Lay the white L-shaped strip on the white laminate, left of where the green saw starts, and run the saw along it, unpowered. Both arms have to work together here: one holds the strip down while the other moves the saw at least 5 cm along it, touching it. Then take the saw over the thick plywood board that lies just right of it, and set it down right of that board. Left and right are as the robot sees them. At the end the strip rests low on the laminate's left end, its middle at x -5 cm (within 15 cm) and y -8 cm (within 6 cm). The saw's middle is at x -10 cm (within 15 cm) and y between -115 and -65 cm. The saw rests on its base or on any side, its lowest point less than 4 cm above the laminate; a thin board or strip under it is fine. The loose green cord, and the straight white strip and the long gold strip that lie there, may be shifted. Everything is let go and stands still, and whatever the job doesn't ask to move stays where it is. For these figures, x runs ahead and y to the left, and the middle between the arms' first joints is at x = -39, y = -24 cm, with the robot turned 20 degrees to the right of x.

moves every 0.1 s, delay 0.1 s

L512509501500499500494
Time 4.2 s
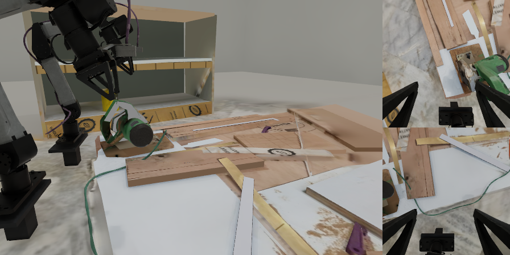C517 R454527396544590506517498402089 L436525533545589508514501401090

L525517502500497499494
L535525503500496499500
L528519504500496499500
L530517505501495497494
L532516506501495496494
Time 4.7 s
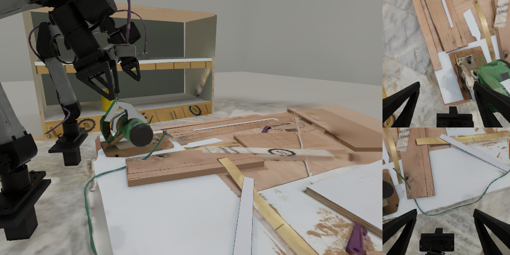C517 R454527396544590506517498402089 L444532533544589508515501401083

L538522505501495496500
L530518505500495498500
L531518504501495497494
L533517504501495496494
L538522504501495497500
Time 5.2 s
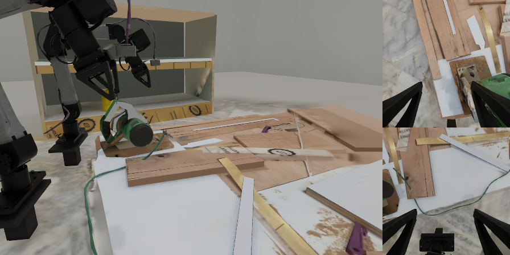C517 R454527396544590506517498402089 L455539534546588510520501402075

L528518504500495498500
L529519505500495498494
L531518505501495497494
L538523504501495497500
L529518503501496498500
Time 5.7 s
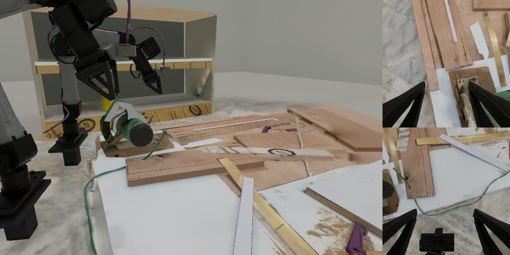C517 R454527396544590506517498402089 L466548535546588513524501403068

L531515504501495496494
L534512505501495495494
L541517505501494495500
L532512504501496496500
L533511504501495496494
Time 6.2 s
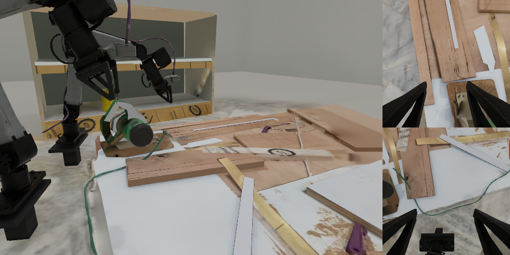C517 R454527396544590506517498402089 L478558536546588514528501404062

L535509505501495495494
L543514505502495495500
L532513503501496496500
L531515503501496497494
L534513504501495496494
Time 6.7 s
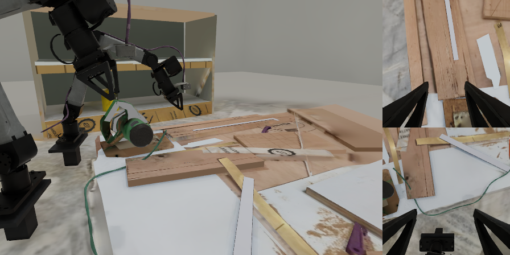C517 R454527396544590506517498402089 L489566537547587517532501405055

L542516506502494495500
L531513504501495496500
L529516503501495497495
L533515504501495497495
L540516504501495496500
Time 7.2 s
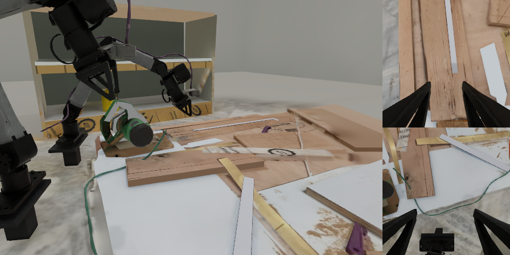C517 R454527396544590506517498402089 L500573539548586519537501407048

L531515503501496497500
L523515502501496499494
L520511502501496499494
L521509502501497498500
L516511501501497499500
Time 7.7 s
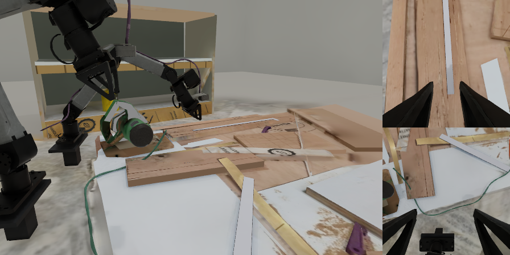C517 R454527396544590506517498402089 L511579540550584522540500409041

L513512501
L512509501
L512507500
L510507500501498500500
L510508500
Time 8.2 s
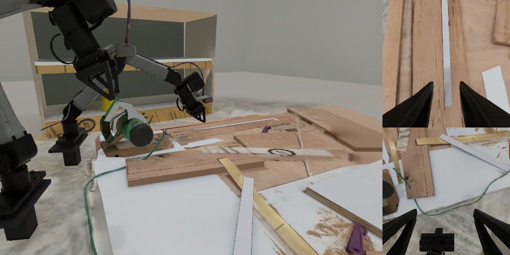C517 R454527396544590506517498402089 L515582541550583523542500409041

L508510500
L505509499
L502507499
L500506499
L500505499
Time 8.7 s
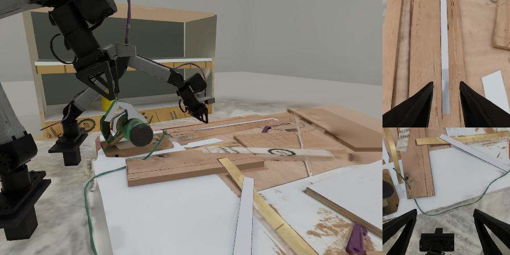C517 R454527396544590506517498402089 L518583541551583524542500409041

L500505499
L500505499
L499505499
L498504499
L499503500
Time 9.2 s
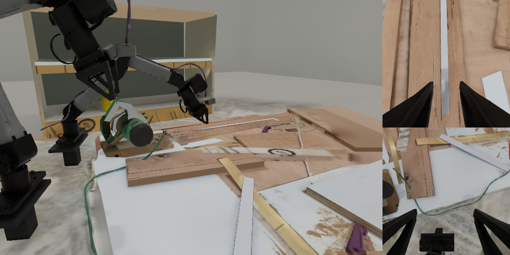C517 R454527396544590506517498402089 L518584541550583524543500410041

hold
hold
hold
hold
hold
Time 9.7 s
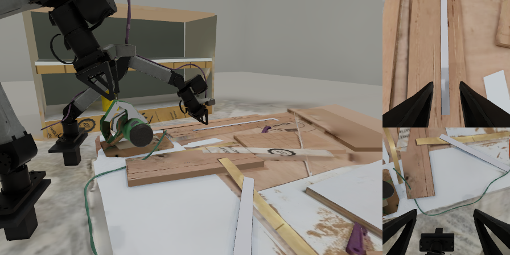C517 R454527396544590506517498402089 L518585540549584524543501410041

L504505504498499502500
L508512508497499505500
L510518509497499505495
L506525507497500505495
L498524505497500505495
L498518505498500503500
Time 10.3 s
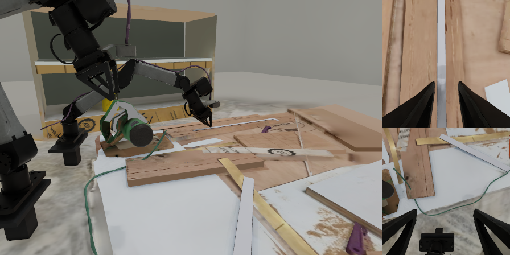C517 R454527396544590506517498402089 L523589542547585524544501410036

L498512504
L500508503
L500511502
L500514502
L499514502
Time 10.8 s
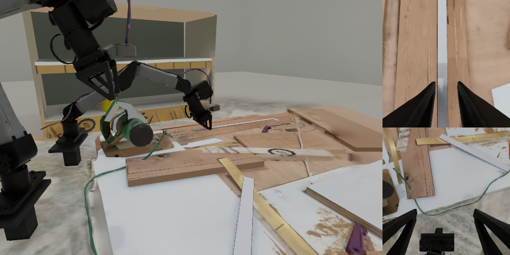C517 R454527396544590506517498402089 L523592542546586524544502410034

L498514502
L496514502498501502495
L496514502498501502495
L495514502498501502494
L495514502498501502494
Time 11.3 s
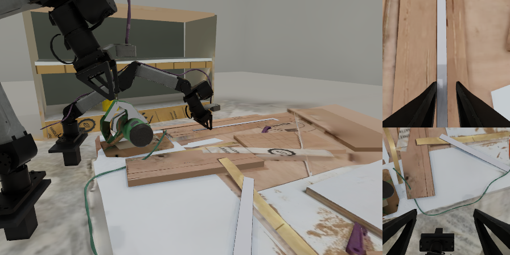C517 R454527396544590506517498402089 L524592542547585524544501410029

L494513502498500503494
L492513501498500504494
L491513500498500505494
L492513499499500505494
L492513498499501505494
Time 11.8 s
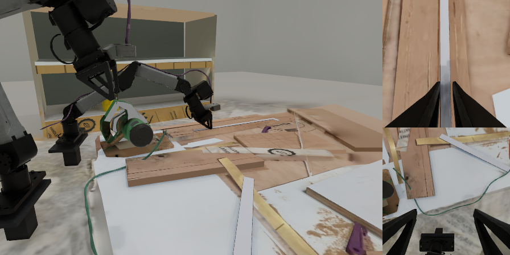C517 R454527396544590506517498402089 L525592543549584524544500410018

L492512498499501504494
L492513497499501504494
L492513497499501505495
L492512497499501505495
L492501497498501505507
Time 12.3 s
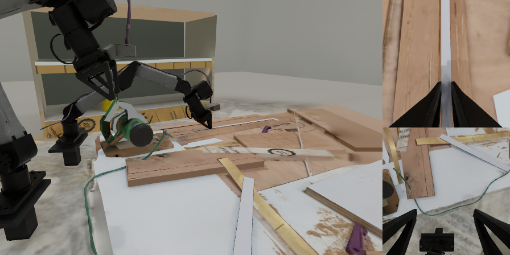C517 R454527396544590506517498402089 L525592544549584524544500410015

L492490496498501505500
L493478497499501504500
L495467497499501503500
L498469498
L502473499
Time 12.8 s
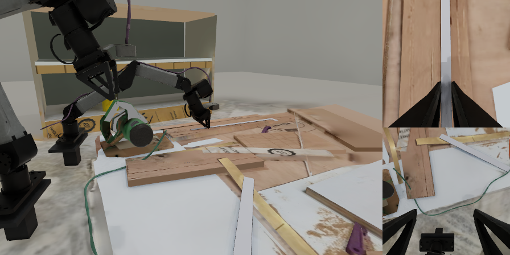C517 R454527396544590506517498402089 L522590543544587522544501410016

L504479500
L505480500501500497500
L506480501502500496500
L507480501502500496500
L508481501501500496500
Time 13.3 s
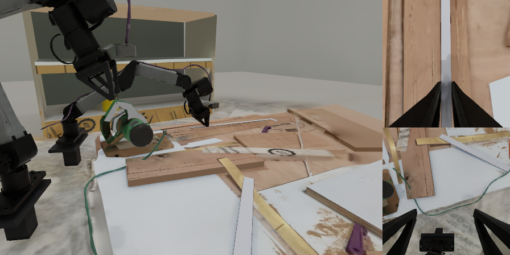C517 R454527396544590506517498402089 L521588542542588521544501410016

L508482501501500495500
L507487501501500496500
L504495500
L504495500
L504495500
L504495500
L504495500
L503495501
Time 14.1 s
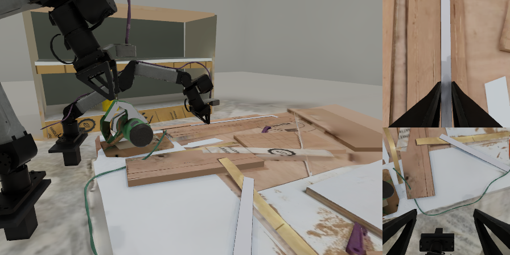C517 R454527396544590506517498402089 L522585543544587521544500410016

L502497501
hold
hold
hold
hold
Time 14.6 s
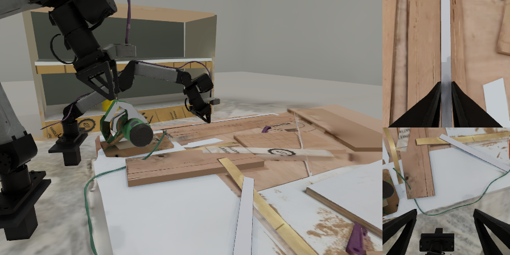C517 R454527396544590506517498402089 L523584543545587522544500410016

hold
L491500502
L482500504
L468498505501499500500
L465484510501498496500
L472476512501498494500
R498502513500498501500 L473476513502498493500
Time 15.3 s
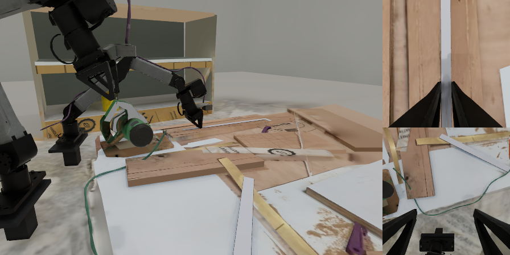C517 R454527396544590506517498402089 L511590543540589521544502410015

R497503526500496501500 L472482512502499493500
R495505534500496502500 L465488509501499495500
R494506536500497502495 L464487510501499495500
R494505534499499501495 L465484511501499494500
R495504532499499501500 L466484510500499494500
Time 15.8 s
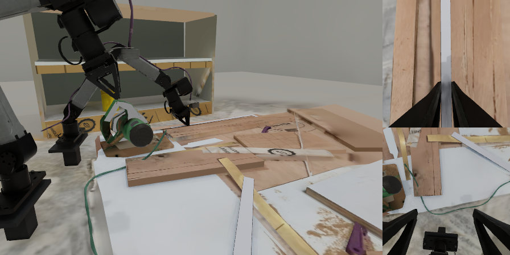C517 R453528408541591510526499404086 L495588547540588524547502412015

R495504533499499501500 L465486506500500495500
R496505533500500501500 L464488503500500495500
R498506532500500502500 L465491500500501496500
R499507533499500502494 L464492497499501496500
R499506535499500502494 L464492495499500496500
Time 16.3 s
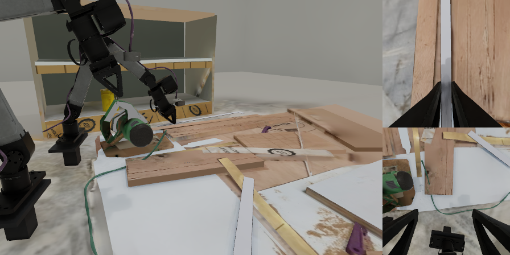C517 R450530423538592512533498406084 L478587550541588525549502413015

R500503534499499500500 L466493493499500496500
R501500534500499499500 L465494489500500496500
R501499535501499499500 L465495487500500496500
R501499535501499499500 L465496486
R500500536501499499494 L465496484
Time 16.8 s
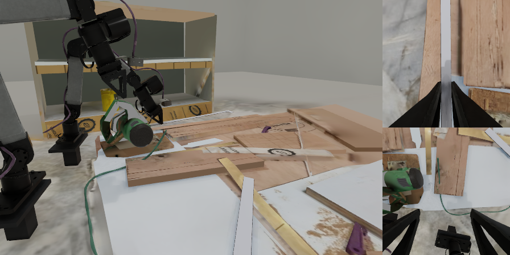C517 R448534437533593513540498408079 L462586546542587526550502413015

R500500536500499499494 L466497482
R500499536500499499500 L464499481
R501500536500499500500 L464500478
R500501536500499500500 L463500478
R499501534500498500500 L463501479499498499500
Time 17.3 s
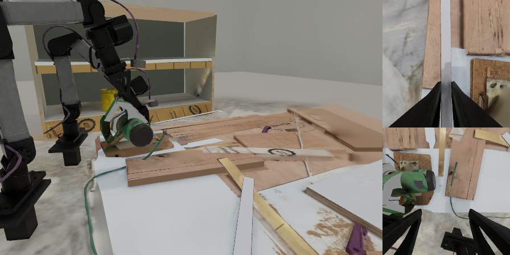C517 R446535452531594514545499411074 L448586540544586526549501413015

R498502534500498500494 L461502479499497500500
R498502534499498501494 L458505479499497501500
R498503532 L457508479499497502500
R496505534498499502500 L455511479499496503500
R494507534497499503500 L455513478499496504500
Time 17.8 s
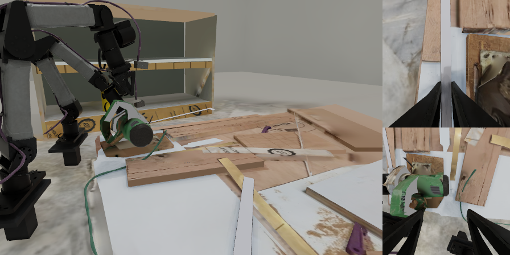C517 R445537467529594516550500413068 L434585531548584526549499413015

R495505526497499502500 L463513483499496504500
R494507527497499503495 L465516484499496505500
R492509527496500504495 L467519484499495505500
R494506522497500503500 L472518488499496505500
R492509522496500504500 L476516492499495504500
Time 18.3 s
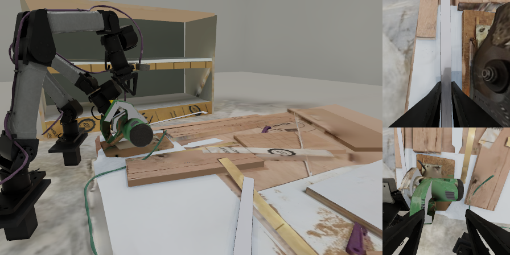C517 R444539481526595516553500415064 L424588522548584525547499412015

R491509517495500504500 L481514496500495504500
R492508520496500504500 L482514496501496503500
R492508512496500504500 L484512498501496503500
R492508508496501504500 L487511501501496503500
R493506506496501504500 L489510503501496503500
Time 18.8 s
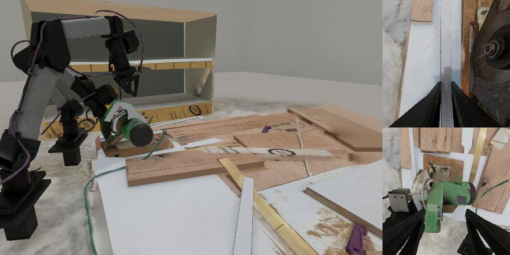C517 R442542490523596514554500416064 L420591519547585525549499413015

R493505509497500503500 L490510503501497503500
R492507508497500503500 L491510503501498503500
R492508506496500504500 L493509502
R493507506497500504500 L493509502
R494507507497500503500 L494509502
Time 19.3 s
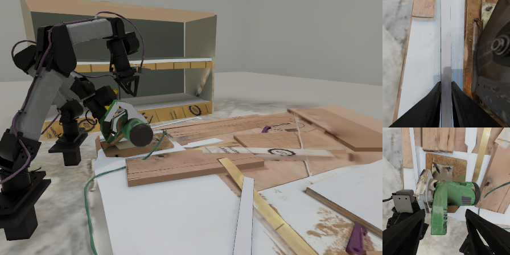C517 R441542494521597513554500416064 L419593519546585526550499414015

R493508505496500503500 L493509502
R493507502497500503500 L494508502
R494506500497500503500 L494506502
R495505497497500503500 L494505502
R495505497497500502500 L494505502
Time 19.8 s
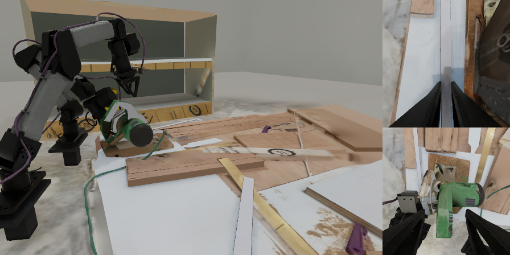C517 R441543496520597513554500416064 L419594519545585526550499414015

R496504498497500502500 L493505502
R496504498497500502500 L494505502
R497504499 L496503501
R497504499 L496503501
R498502499 L496502501
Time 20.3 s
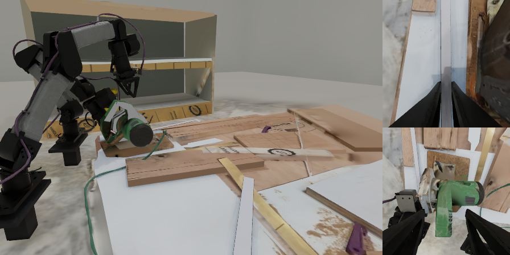C517 R440544495519598511554499416064 L418595520545585527551500414015

L497502500
L498502500
L498501500
L498501500
L498501500
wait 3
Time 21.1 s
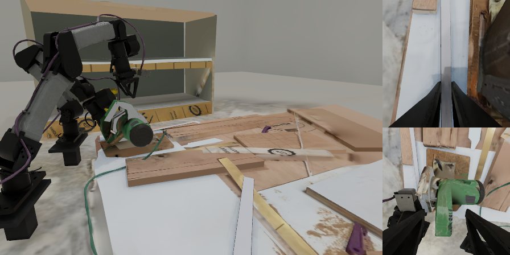C517 R440544495518598510554499416064 L418595520544586527552501414015

hold
hold
hold
hold
R501506501500501501500 L501500500500500499514
R501513501499501502500 L501499500500500499507
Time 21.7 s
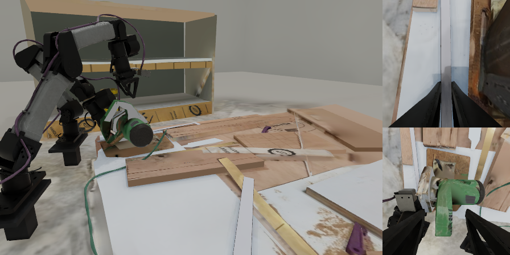C517 R440544495518598510554499416064 L417595520543586527551501414018

R501519501498501504500
R502523500497501505500 L503498500
R502523500498501505500 L503488500
R503525500497501505500 L503478500
R504527499497502505500 L508472505498496500500
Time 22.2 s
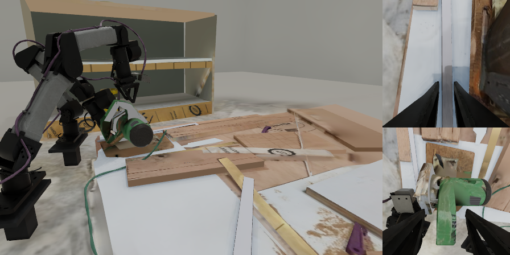C517 R439550496514599508554499416064 L417595520543586527551501414023

R505525499497502504500 L513470511497493502500
R505525498497502505500 L518477520494488506507
R504525498497502505500 L520485524492485509507
R503520497497501504500 L524488523490485509509
R494517494495498505500 L534482522490485504505
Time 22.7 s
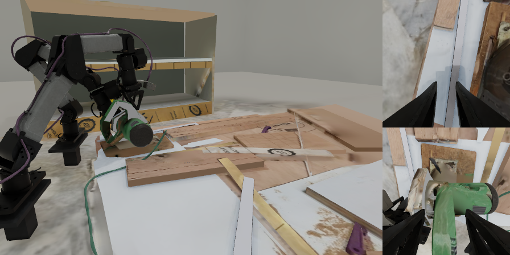C517 R443557497511599507550501414064 L421587527532590531565503424030

R493511496496498503500 L531485519490485502507
R495506496497498502500 L526490517490484503505
R496506496497498502500 L523495514490482504508
R496506496497498502500 L524496514489481504506
R496505496498498502500 L526498514489478503509
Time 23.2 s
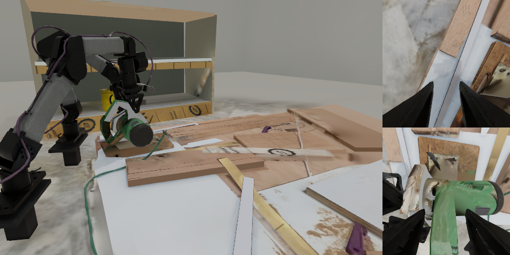C517 R442559496508599506551501414064 L433583536521594528579501439042

R497505496 L526499514489476502506
R498502498 L526502512488474502509
R500498500 L526503510488473501506
R501496501 L526505508488472501509
R501496501 L525506507488472501506
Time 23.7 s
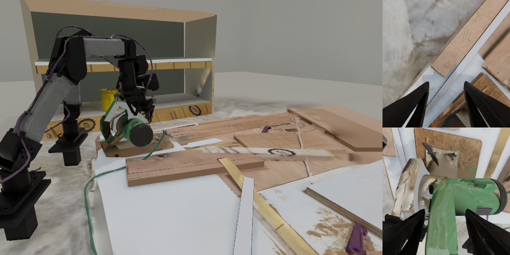C517 R440561495506600503552499415064 L446583543512596524594497465056

R501497501 L523507506488472501509
R501497501 L521507506488472502507
R501497501 L520508505488473502509
R501497501 L520508504488473502506
R501497501 L519509504488473502509
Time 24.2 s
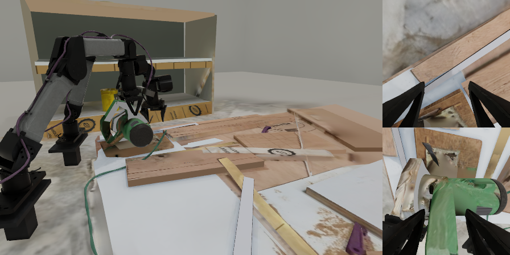C517 R440561495506600503552499415064 L458585547507598517600494496070

R501497501 L519509504488473503506
R501497500 L517508504488475503509
R501497500 L513508502489477504506
R500497500 L508508500489480504500
R500497500 L501507498491486504500
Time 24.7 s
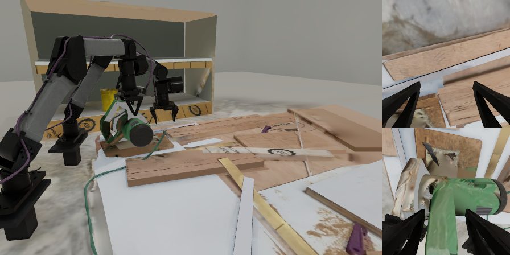C517 R440561495506600503552499415064 L469587550505599510597493525083

R500497500 L499507498492488504506
R500497500 L499506498492489504506
R500497500 L502506500493490504500
R500497500 L503507500493490504500
R501497500 L501508500493490504500
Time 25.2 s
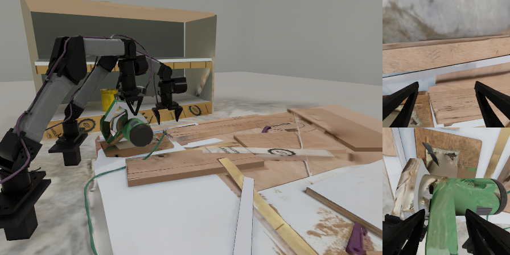C517 R440561495506600503552499415064 L472587551503600506593495537088

R500497500 L501507499492490504500
R500497500 L498507499493492504500
R500498500 L495506498494494504500
R500498500 L493506497495496504500
R500498500 L493506497495497504500
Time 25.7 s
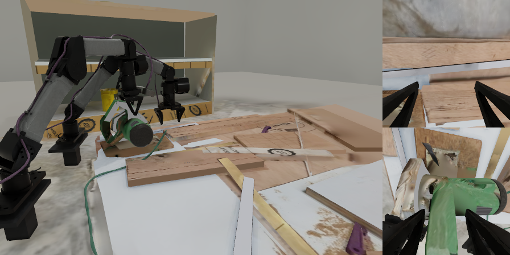C517 R440561495506600503552500415064 L475588551503600504589496545088

L494506497495498503500
L494506497495498503500
L495505498496499503500
L497503499497499502500
hold
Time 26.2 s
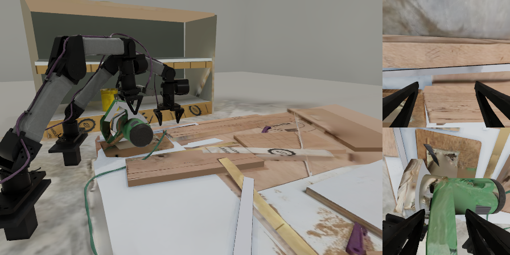C517 R440561495507600504552500415064 L473589551500600500589500546088

hold
hold
hold
hold
hold
R500501500499500500460 L499506503501498500500
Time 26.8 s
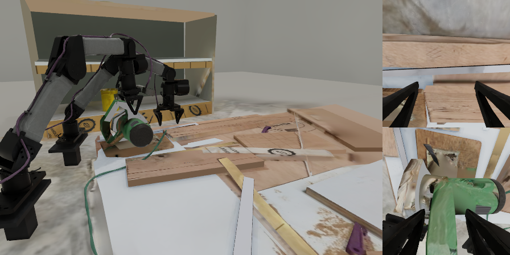C517 R440561495507600504552500415064 L473590550499600499588501547088

R500501500499500500460 L498512505501495500500
R500501500499500500460 L498515505501496500500
R502501498499501499468 L497519503500497500500
R502501499499501499467 L498520502
R502501499499501499467 L499520501
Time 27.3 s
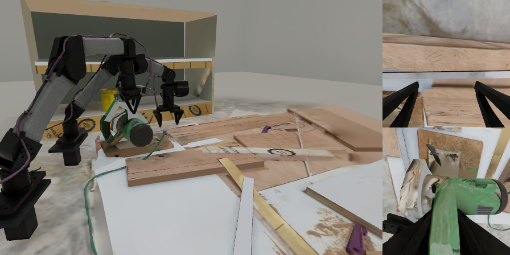C517 R440560496506600505552501415034 L472592551500600499587501550088

R502501499 L500516500
R502501499 L500515500
R502501499 L500514500
R502501499 L500514500
R501498500 L498514499
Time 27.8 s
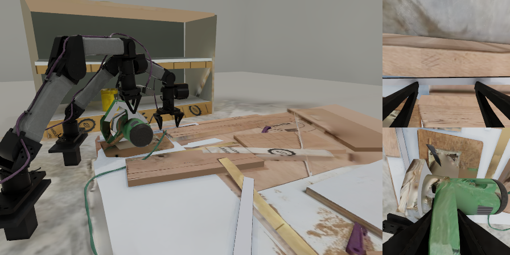C517 R440560496506600505552501415034 L473595552501600499587500550088

R501495501 L497514499
R500493501 L496513499
R500494501 L496513498
R500494501 L495513498
R500494502 L495513498
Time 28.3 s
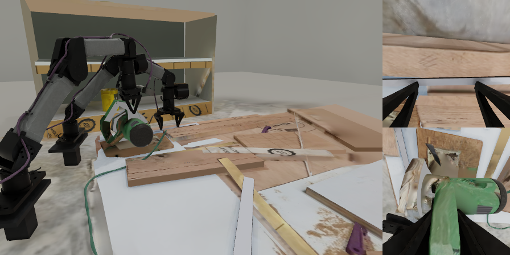C517 R440560496506600503552500415034 L474595552502600499587499550088

R501494502 L495513498
R500494501 L495513498
R500494501 L495512498
R501494501 L495512498
R501494501 L495513498
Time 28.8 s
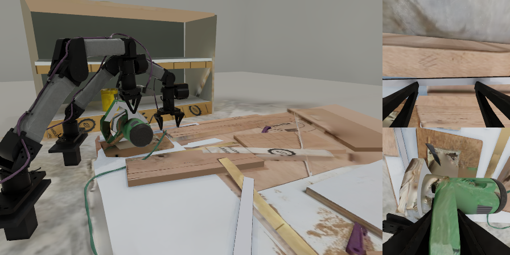C517 R440560496506600503552500415034 L474595552502600499587499550088

R500494501 L495513498
R501494501 L495512498
R501495501 L495512498
R501495501 L495513498
R501495501 L495513498
R500495501501497499490 L495514498
R500495501501494499490 L495515498
R500495501501492499490 L495515498
R500495501501489499490 L495515498
R499495502501487499490 L495515498
R499495502501484499490 L495515498
R499495502501481499490 L495515498
R499495502501479499490 L495515498
R498495502501478499490 L495515498
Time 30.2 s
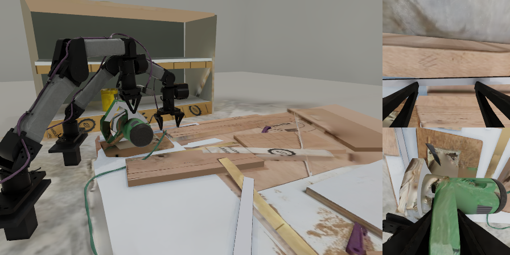C517 R440560496506600503554500416034 L474595552502600499587498550088

R498495502501477499490 L495515498
R498495502501476499490 L495515498
R498495502501476499490 L495515498
R498495501501478499490 L495515498
R498495501501481499490 L495515498
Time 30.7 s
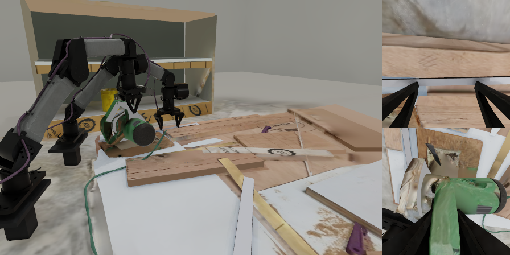C517 R440560496505600504562499422034 L474595552502600499587498550088

R498495501501483499490 L495515498
R499495501501485499490 L495515498
R499495500501485499490 L495515498
R499495500501486500490 L495515498
R499496500501488500490 L495515498
